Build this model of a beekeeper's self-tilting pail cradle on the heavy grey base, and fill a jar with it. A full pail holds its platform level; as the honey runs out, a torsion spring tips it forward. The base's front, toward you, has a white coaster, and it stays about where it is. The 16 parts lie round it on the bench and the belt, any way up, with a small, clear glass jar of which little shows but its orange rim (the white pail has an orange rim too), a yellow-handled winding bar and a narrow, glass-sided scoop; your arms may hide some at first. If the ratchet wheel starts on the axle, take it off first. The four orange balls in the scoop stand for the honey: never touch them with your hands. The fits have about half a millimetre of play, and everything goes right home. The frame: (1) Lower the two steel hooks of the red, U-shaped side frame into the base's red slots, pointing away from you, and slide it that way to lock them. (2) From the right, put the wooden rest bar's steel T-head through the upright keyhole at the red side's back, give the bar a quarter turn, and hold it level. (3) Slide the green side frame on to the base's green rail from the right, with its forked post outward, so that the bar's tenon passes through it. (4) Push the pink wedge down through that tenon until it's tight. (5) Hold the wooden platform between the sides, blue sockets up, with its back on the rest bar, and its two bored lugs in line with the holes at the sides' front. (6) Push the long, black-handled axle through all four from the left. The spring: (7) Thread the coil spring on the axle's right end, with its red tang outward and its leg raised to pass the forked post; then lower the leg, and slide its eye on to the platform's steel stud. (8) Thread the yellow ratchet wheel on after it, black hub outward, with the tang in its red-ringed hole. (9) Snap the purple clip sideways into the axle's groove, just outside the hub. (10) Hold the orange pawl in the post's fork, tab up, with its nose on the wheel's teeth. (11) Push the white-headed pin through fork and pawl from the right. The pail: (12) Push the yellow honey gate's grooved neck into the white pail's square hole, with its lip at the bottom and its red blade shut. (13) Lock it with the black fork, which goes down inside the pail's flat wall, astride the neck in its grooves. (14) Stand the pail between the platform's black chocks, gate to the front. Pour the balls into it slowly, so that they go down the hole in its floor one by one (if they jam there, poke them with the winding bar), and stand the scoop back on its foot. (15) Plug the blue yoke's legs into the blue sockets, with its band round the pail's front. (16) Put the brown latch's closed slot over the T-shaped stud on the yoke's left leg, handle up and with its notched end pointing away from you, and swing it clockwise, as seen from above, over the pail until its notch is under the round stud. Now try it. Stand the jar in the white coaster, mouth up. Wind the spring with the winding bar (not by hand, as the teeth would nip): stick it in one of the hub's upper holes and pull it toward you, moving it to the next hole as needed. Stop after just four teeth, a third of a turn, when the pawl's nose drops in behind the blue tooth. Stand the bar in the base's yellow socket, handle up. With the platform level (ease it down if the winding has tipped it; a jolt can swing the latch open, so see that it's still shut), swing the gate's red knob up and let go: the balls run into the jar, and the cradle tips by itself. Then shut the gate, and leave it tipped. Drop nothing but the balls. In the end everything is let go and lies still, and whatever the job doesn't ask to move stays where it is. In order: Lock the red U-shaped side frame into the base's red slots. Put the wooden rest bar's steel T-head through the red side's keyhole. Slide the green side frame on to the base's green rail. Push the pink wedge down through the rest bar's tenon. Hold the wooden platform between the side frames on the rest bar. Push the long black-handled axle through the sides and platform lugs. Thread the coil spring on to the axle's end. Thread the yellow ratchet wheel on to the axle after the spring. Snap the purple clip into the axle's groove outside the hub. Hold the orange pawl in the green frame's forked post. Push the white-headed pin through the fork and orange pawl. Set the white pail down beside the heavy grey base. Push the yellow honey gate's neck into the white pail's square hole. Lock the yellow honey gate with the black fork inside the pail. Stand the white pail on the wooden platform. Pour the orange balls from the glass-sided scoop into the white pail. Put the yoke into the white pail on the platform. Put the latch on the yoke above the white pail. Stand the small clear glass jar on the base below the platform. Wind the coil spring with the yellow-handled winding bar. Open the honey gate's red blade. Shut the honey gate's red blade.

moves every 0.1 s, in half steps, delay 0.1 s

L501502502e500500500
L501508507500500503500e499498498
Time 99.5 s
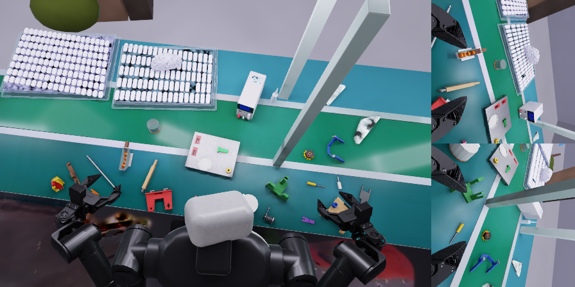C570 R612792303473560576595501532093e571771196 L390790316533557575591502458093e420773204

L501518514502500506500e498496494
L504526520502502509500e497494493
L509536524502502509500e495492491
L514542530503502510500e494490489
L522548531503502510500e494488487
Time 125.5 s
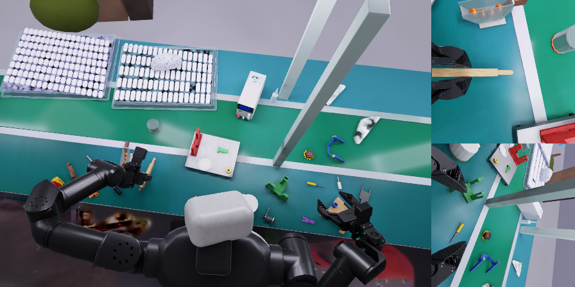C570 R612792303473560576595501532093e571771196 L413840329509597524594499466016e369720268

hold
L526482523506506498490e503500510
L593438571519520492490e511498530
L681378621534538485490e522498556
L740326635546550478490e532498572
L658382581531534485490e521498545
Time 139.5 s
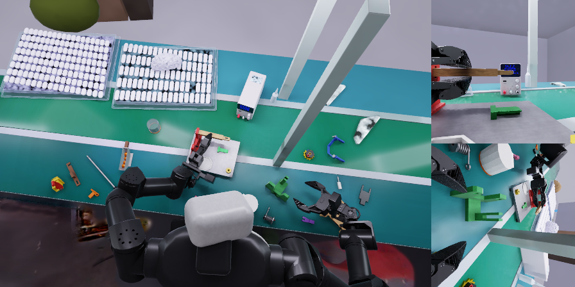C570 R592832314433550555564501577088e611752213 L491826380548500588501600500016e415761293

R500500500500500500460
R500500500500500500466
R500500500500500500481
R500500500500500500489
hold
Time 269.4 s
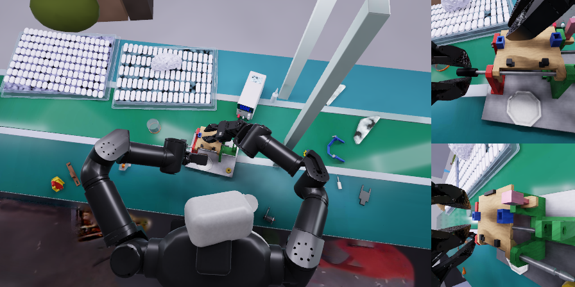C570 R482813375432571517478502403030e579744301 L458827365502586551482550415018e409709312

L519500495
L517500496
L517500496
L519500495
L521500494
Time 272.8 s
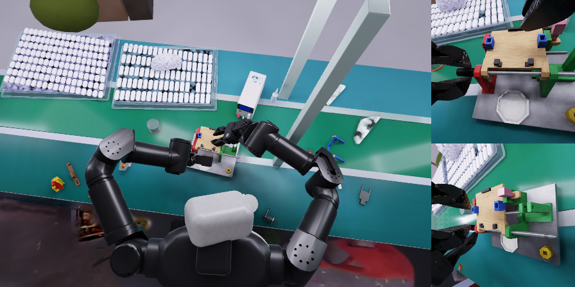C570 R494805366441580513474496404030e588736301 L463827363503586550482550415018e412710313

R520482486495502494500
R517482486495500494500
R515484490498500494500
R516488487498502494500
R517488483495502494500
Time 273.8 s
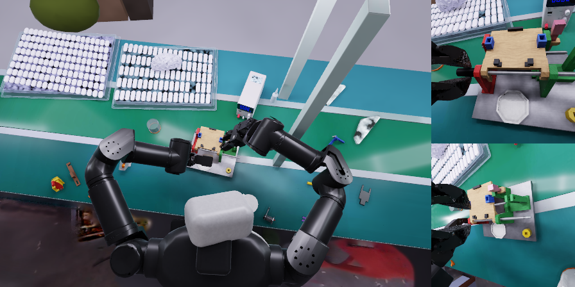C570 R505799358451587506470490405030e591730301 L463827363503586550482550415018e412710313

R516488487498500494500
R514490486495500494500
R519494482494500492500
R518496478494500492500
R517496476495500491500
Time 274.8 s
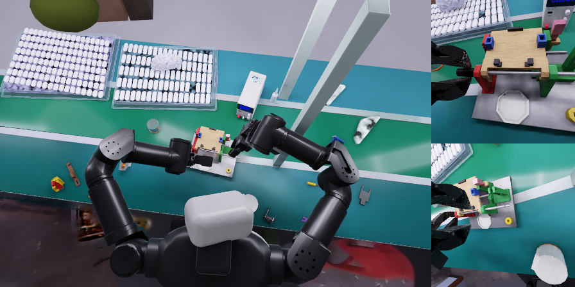C570 R514796348464593498468486406030e593721302 L463827363503586550482550415018e412710313

R518500478495500494500
R516500479495498494500e504470502
R518502478495500491500e504464502
R523502481497500490500
R522502480495500491500
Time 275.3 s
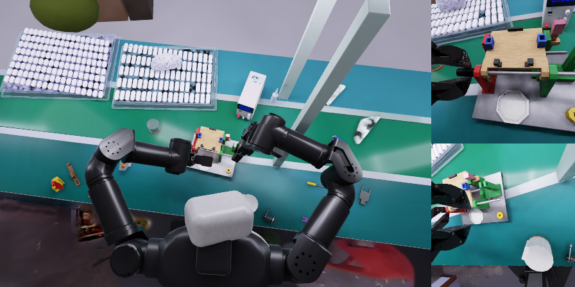C570 R519796342470595494467484407030e594716302 L463827363503586550482550415018e412710313

R520502476495500491500
R515502480497500493500e501470502
R511502481496500495500e503464500
R521506485497500493500
R523510481497500493500
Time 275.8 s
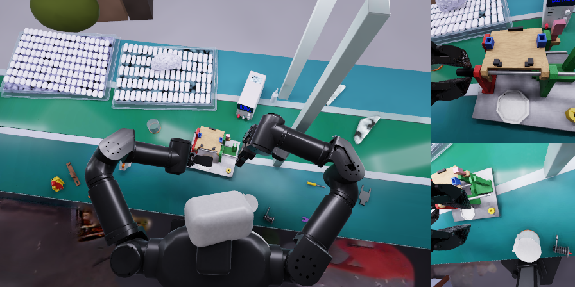C570 R522797337475596490466482408030e594712303 L463827363503586550482550415018e412710313

R520510476497500493500
R518508475497500493500e503474497
R515508475498500494500e502464499
R523508481498500491500
R519508482497500493500
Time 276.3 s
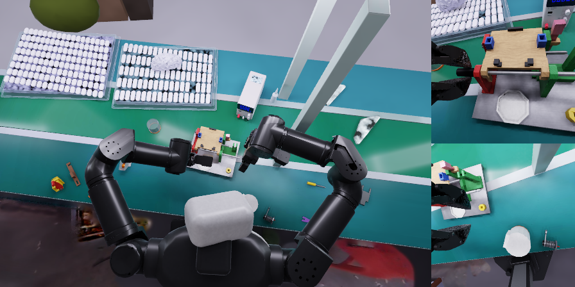C570 R527799331481597488465481408030e594708302 L463827363503586550482550415018e412710313

R515510480498500494500
R512510477498500494500e500474497
R515514475496500495500e500468497
R522512480499498493500
R520512476499498493500
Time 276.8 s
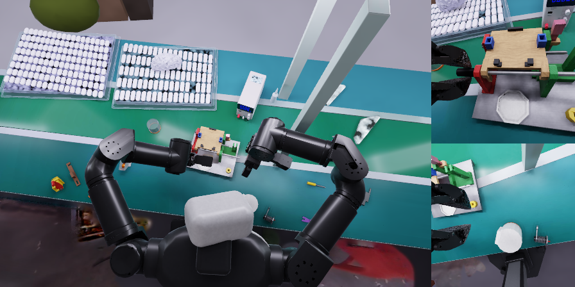C570 R530801326485598485464481409030e595704302 L463827363503586550482550415018e412710313

R517512476498500494500
R517514476498500494500e499480498
R515514477496500495500e497476500
R519512482498500494500
R515512480499500496500
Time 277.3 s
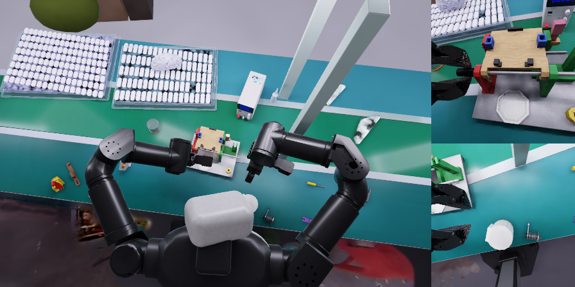C570 R534804321490598484463481409030e595701301 L463827363503586550482550415018e412710313

R514514476499500496500
R515516475498500494500e499488498
R518518475498500494500e497484500
R518516478
R517514476499500496500
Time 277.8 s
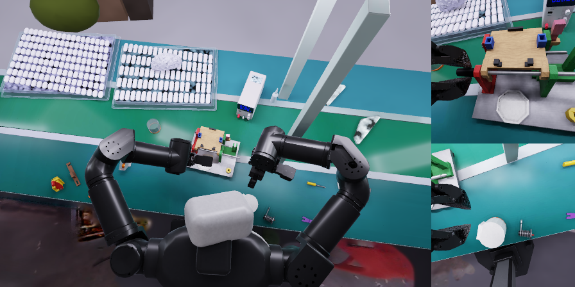C570 R538807315494598483462482409030e596700301 L463827363503586550482550415018e412710313

R512512480
R512514480497500497500
R515516477499500496500e498496501
R515518475e500494500
R517518476499500496500
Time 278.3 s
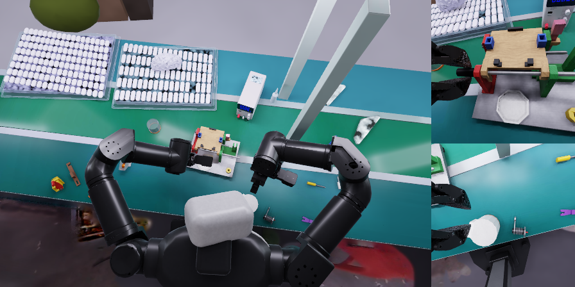C570 R542811310497598483461483410030e597700300 L463827363503586550482550415018e412710313

R515516477498500494500
R515516477
R514518476499500496500
R512516480
R511516478
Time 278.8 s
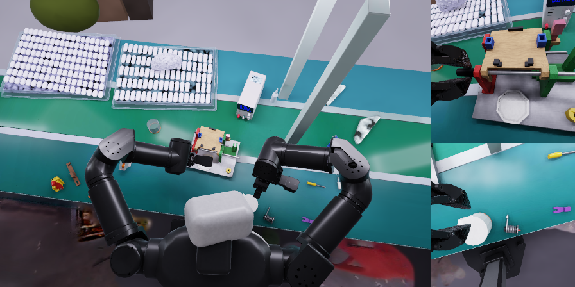C570 R545815305501598482460484410030e598701299 L463827363503586550482550415018e412710313

R514518479500500497500
R515520477
R513518474497502497500
R514518476
R514520476500500497500
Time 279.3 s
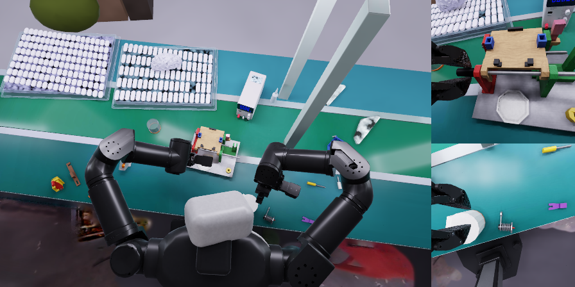C570 R548818300502598482459485410030e600703298 L463827363503586550482550415018e412710313

R515520477
R512516477499500498500
R512516480500502497500
R512518480
R514520473
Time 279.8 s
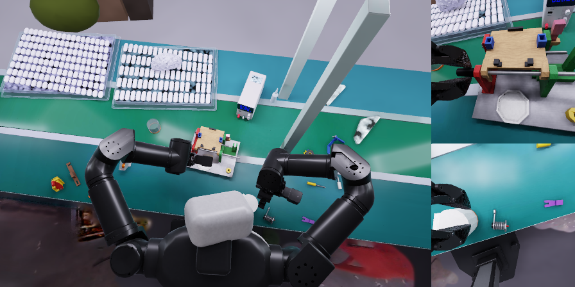C570 R552822296504598483458487410030e602705297 L463827363503586550482550415018e412710313

R515520477500500497500
R514520476
R513518474499502498500
R514518476
R512516480500502497500
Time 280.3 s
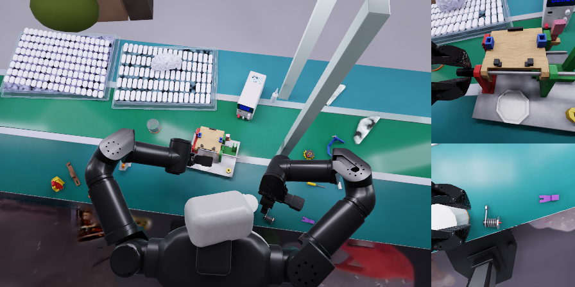C570 R555827291506598483457487410030e604708295 L463827363503586550482550415018e412710313

R511516481
R509516482
R510514484
R509512485
R507512487500500497500
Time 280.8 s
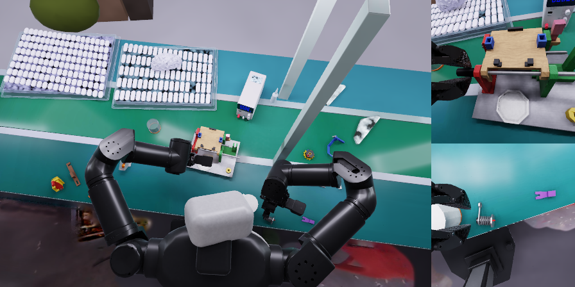C570 R558830287507598484457488411030e606710294 L463827363503586550482550415018e412710313

R506512488
R504510486
R505508491
R505508491
R505508491
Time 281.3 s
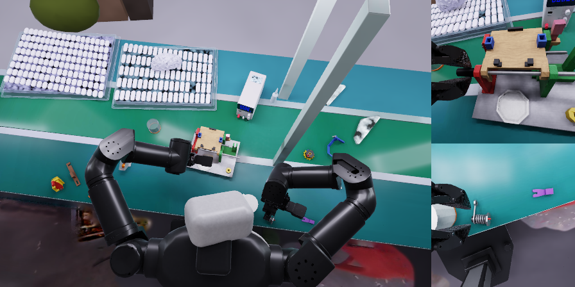C570 R559832285508598484456489411030e606712293 L463827363503586550482550415018e412710313

R505506491502502499500
R504506492
R502506490
R504506492
R502506493
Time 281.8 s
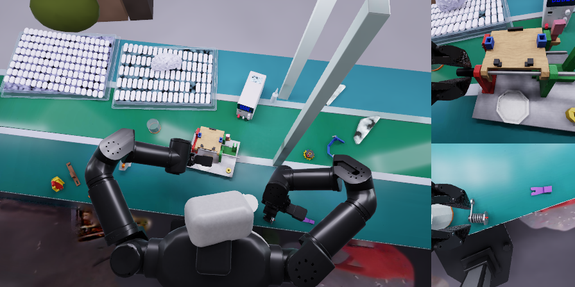C570 R560833283509598485456490411030e607713292 L463827363503586550482550415018e412710313

R504508492
R504508492
R504506492
R503506495
R505506493
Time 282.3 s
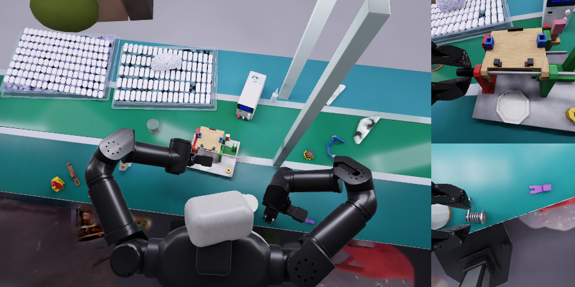C570 R561835282509598485456490411030e608714291 L463827363503586550482550415018e412710313

R502504493
R501502494
hold
hold
R502514496500500500510
R503526495501500502510
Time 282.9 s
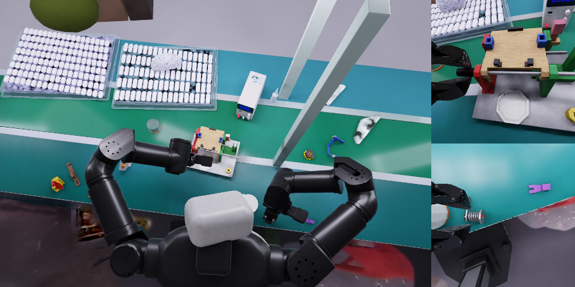C570 R562836281508599485456490411032e608715291 L463827363503586550482550415018e412710313

R507530492503500503508
R505524493
R504522492
R502524496
R502524496
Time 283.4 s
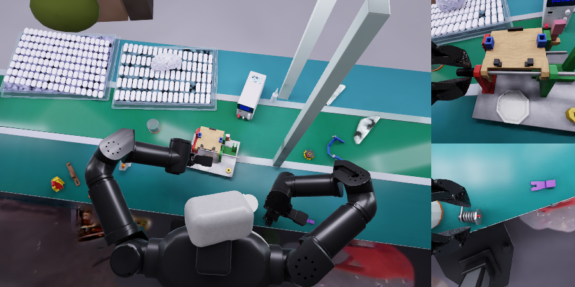C570 R562842280507599486456491411039e609718290 L463827363503586550482550415018e412710313

R502522496
R502518496
R502516496
R502516499
R502510499
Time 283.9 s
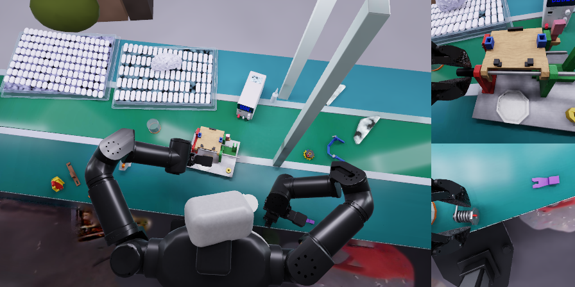C570 R563846280507599486456491411039e608720290 L463827363503586550482550415018e412710313

R502504499500500500461
R500502500500500500461
R500502500500500500471
R500500500500500500474
R500500500500500500474
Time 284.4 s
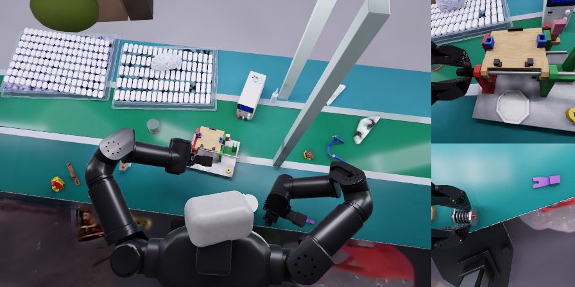C570 R563847280507599486456491411027e608720290 L463827363503586550482550415018e412710313

R500502500500500500474
R500490500
R500476500
R500468500
R498470504
R498478504
R498488504
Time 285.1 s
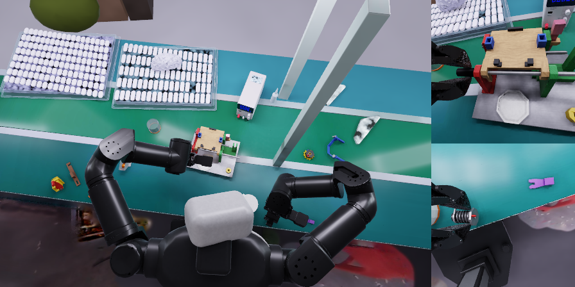C570 R563841279507599486456491411027e609718289 L463827363503586550482550415018e412710313

R500496503
hold
hold
R500490513503498497490e498496501
R503466539515492493490e498488504
R504436572527482489490e498478504
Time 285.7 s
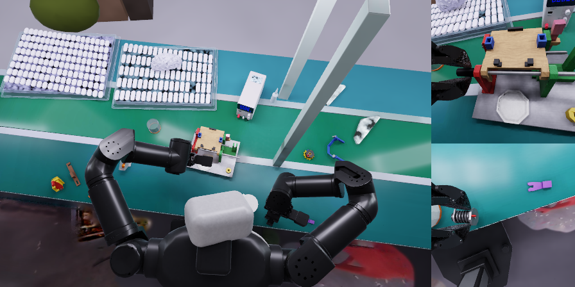C570 R564839281509599489457494410027e610716289 L463827363503586550482550415018e412710313

R502410591536474487490e500470503
R498400599538472487490e500468503
R497406585534472491490e500472500
R495436558523480494490e502480499
R495472525512492498490e500492500
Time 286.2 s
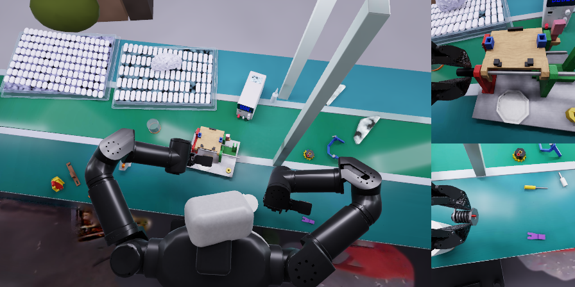C570 R565818301519596519478524405027e610711290 L463827363503586550482550415018e412710313

R497494505
hold
hold
hold
R494504518504500499490e493504508
R484520559519500498490e473516527
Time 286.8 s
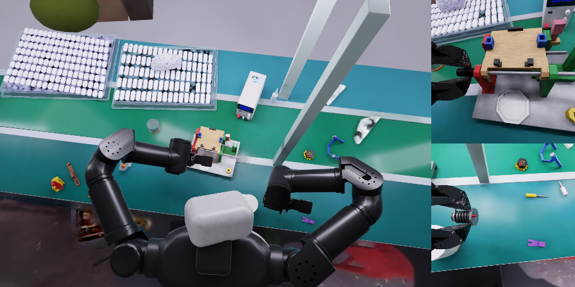C570 R565816304520595524480528406027e607712292 L463827363503586550482550415018e412710313

R466538607536498494490e448534547
R450548633549496491490e425552560
R430546636556494493490e410568560
R417536624559492496490e404574550
R410524596554492497490e405572535
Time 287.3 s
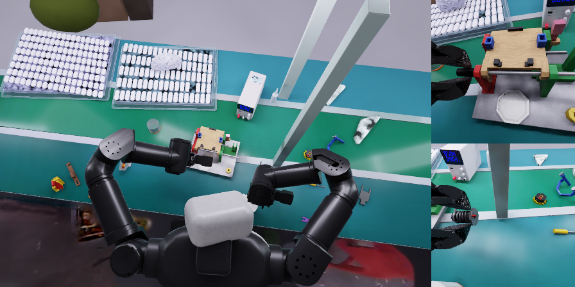C570 R550824338521573565485568429027e593721302 L463827363503586550482550415018e412710313

R419514563543494499490e418564523
R444508532527496501490e448542512
R478506510511498501490e477518503
R496504501
hold
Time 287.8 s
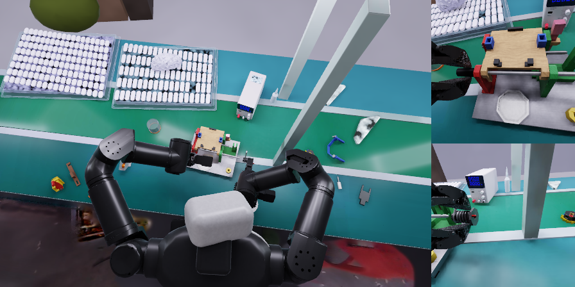C570 R538825346519557580487582444027e580731306 L463827363503586550482550415018e412710313

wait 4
R500500503
R498500507500496500490
R496498508
R498496504
R496498501
R493500501
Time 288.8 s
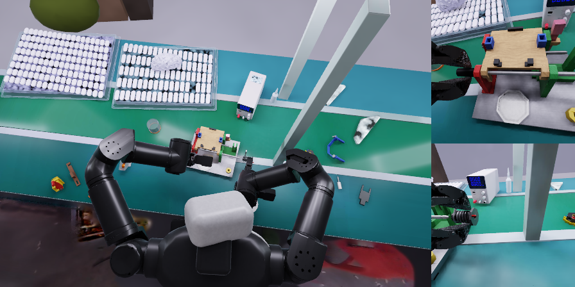C570 R538825348518557580487582445027e579731306 L463827363503586550482550415018e412710313

R491500502
R491500502
R494498502
hold
hold
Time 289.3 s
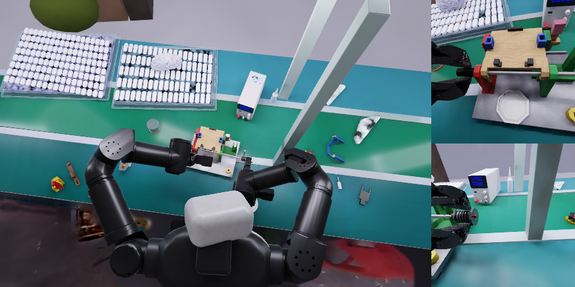C570 R536825348518557580488582444027e578731307 L463827363503586550482550415018e412710313

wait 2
R496500501
R494500502
R493500501
R493500501
R493500501
R493500501
R493500501
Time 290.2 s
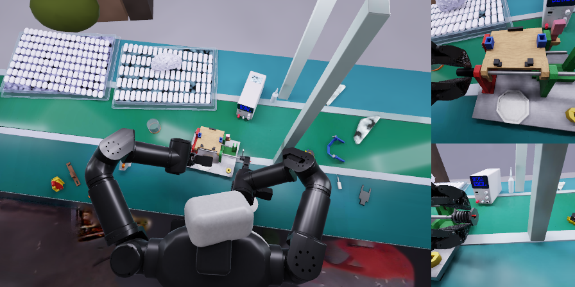C570 R534825349518557580488582445027e577731307 L463827363503586550482550415018e412710313

R491500502
R493500501
R493500501
R491500502
R491500502
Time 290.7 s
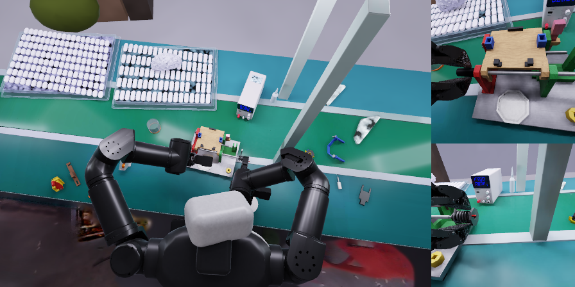C570 R533825349518557580488582444027e575731308 L463827363503586550482550415018e412710313

R496500501
hold
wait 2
R490500503
R480500504
R477500506
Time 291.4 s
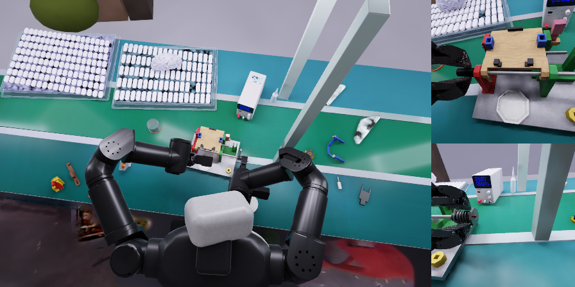C570 R531825349518557580488582444027e574732308 L463827363503586550482550415018e412710313

R481500505
R481500505
R483500504
R484500503
R487500503
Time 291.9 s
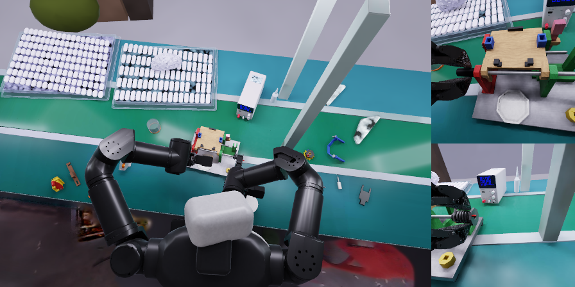C570 R526825350518557580488582444027e570732309 L463827363503586550482550415018e412710313

R487500503
R487500503
R488500502e499512496
R490500503e501514494
R490500503
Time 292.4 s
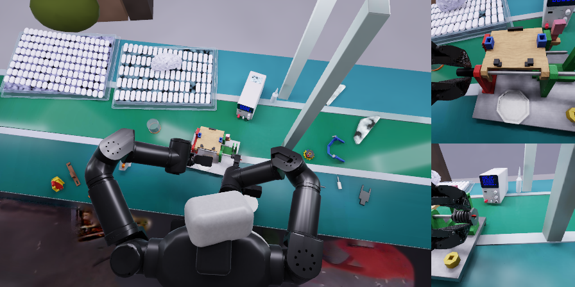C570 R524825351518557580488582444027e567734309 L463827363503586550482550415018e412710313

R490498503
R491498502
R491500502
R491500502
R491500502
